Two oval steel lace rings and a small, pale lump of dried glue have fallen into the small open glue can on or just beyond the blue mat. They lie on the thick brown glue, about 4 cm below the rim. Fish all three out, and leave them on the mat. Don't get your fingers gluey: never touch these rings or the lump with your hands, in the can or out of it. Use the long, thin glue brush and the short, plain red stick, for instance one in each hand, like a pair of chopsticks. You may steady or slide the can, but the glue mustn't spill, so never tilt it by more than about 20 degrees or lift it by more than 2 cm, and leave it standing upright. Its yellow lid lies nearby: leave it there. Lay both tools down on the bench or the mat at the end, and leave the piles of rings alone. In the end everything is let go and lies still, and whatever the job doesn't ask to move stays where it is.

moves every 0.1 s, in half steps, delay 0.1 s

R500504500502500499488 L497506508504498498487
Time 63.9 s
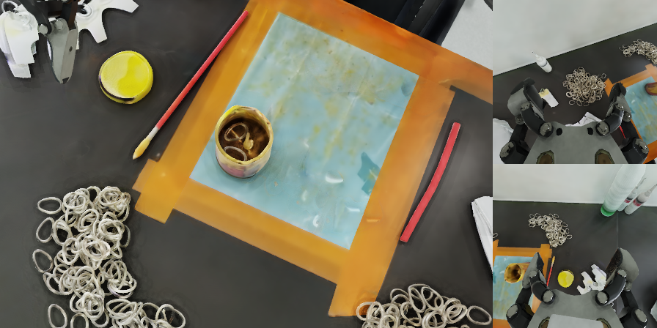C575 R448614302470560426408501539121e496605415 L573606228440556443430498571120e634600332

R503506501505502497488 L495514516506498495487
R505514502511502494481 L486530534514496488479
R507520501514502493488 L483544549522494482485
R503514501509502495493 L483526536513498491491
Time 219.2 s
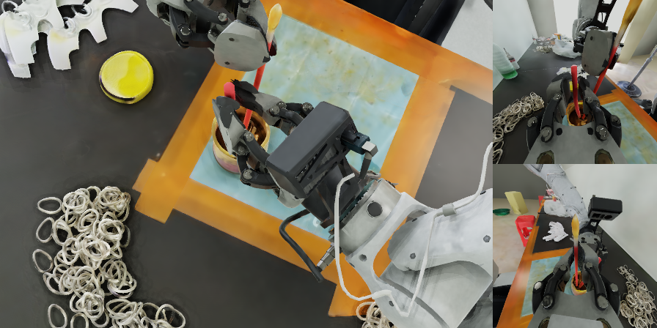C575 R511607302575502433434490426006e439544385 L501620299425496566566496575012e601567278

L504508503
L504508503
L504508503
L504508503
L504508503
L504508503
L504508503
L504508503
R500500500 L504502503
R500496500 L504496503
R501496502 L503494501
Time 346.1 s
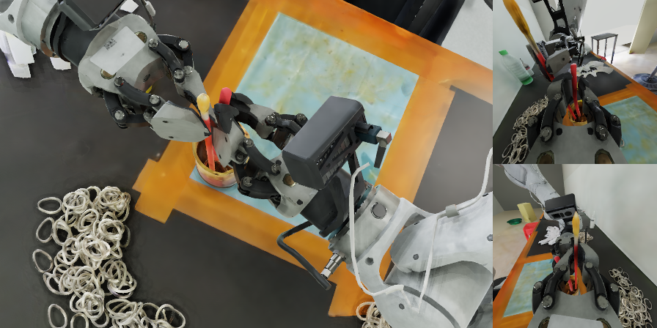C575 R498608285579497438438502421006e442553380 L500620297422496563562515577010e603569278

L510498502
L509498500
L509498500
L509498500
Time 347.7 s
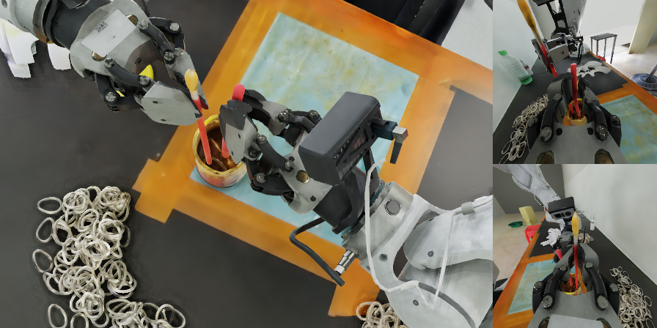C575 R496606290579492439439501421006e441553384 L502619297422496563561515577010e606568278

R501490533484502499495
R516492535482502505495
R524492537480500506495
R521492536481500507495
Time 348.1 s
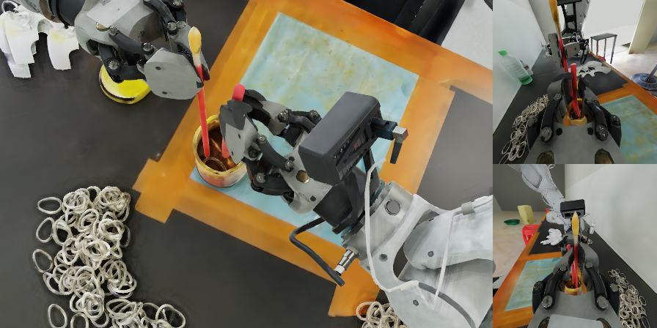C575 R497606298578488439438489422006e440554388 L502619297422496563561515577010e606568278

R514492522488500504495e499508523
R512492514489500501495e500510518
R515494512488502502495
R516496514488500504495
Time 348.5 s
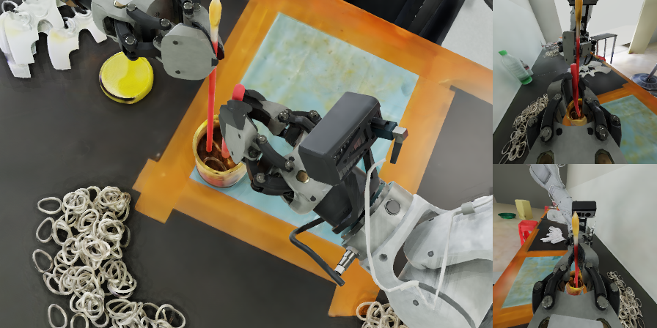C575 R500607302579487440439480424006e440555391 L502619297422496563561515577010e606568278

R510492506494500501495
R506492503495500498495
R507494505493500499495
R509494509492500502495
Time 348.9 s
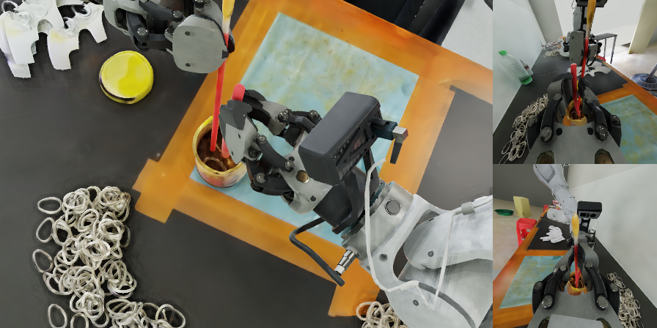C575 R502608304579487440439476424006e440556392 L502619297422496563561515577010e606568278

R511494508492500502495
R510494506494500501495
R507494505496500500495
R504492503
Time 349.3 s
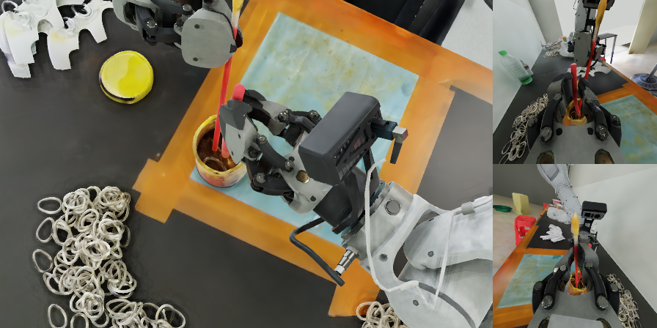C575 R504609306580487441440472425006e440556392 L502619297422496563561515577010e606568278

R502492499
R501490497
R501490497
R501490497
R501490497
R501490497
R501492497
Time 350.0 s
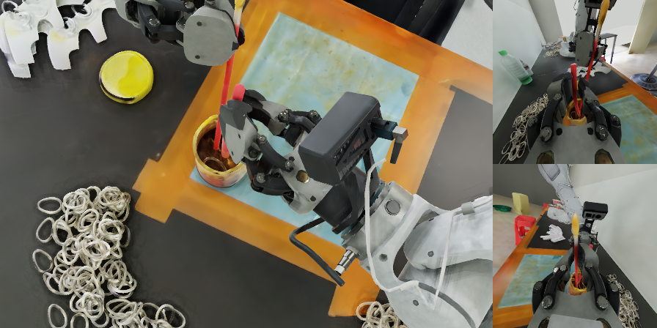C575 R504608306579487441440472425006e440557393 L502619297422496563561515577010e606568278

R499496498
hold
hold
hold
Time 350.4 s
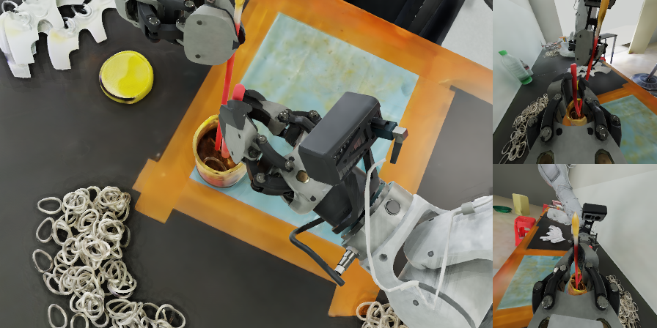C575 R504608306579486441440472426006e440557393 L502619297422496563561515577010e605568278

R499502498 L497502499499500498500
R501504497 L494506501498500496500
R501504497497500499495 L495506503497500495500
R502506499 L493504504
R502508499 L495504503498500496500
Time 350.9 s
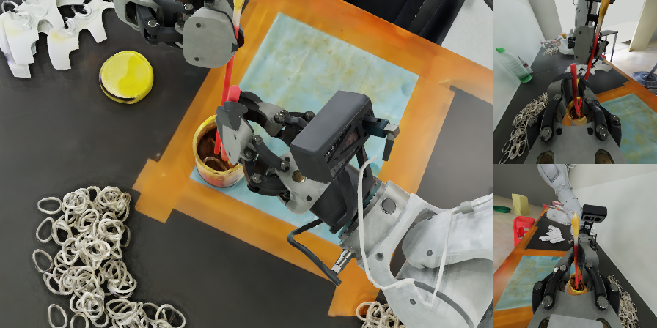C575 R504608305579485441439471426006e440557392 L501621297422499563562515577010e605568277

R502506499 L495506503
R500506500 L496502502
R500506500
R500506500
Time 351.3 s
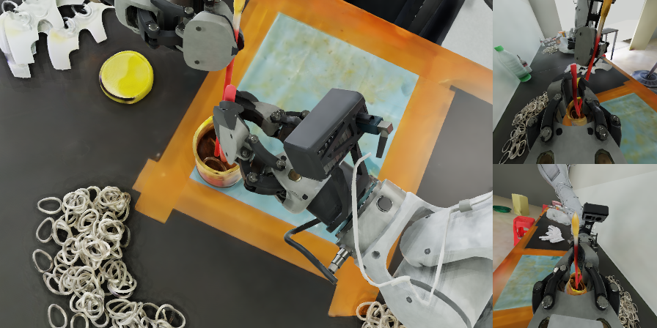C575 R504609305579485441439471426006e441558391 L501621297422501562562515577010e605568277

R501506502 L498502501
R501506502 L497502499
R501506502 L496502497
R501506502 L498502496
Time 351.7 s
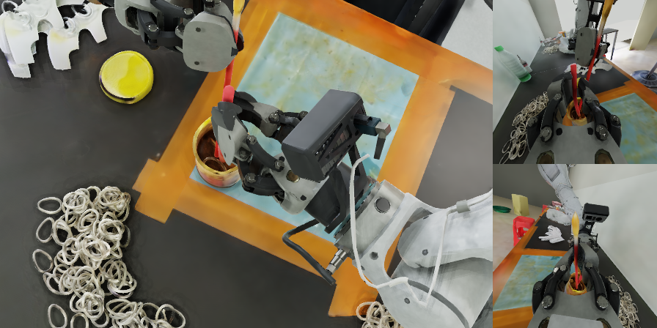C575 R504609305579484441439470426006e441558391 L500621297422500562562515577010e604568278

R501506502 L498502496
R501506502 L498502496
R501506502 L498502496
R501504502 L498502496
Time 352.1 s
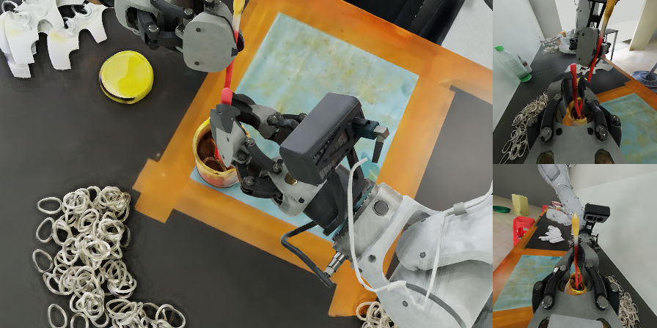C575 R504609305579484441439470426006e441558391 L500621296422500563562514577010e604568278

R501504502 L497502495
R501504502 L498504496
R501504502 L498504496
R501504502 L499506498
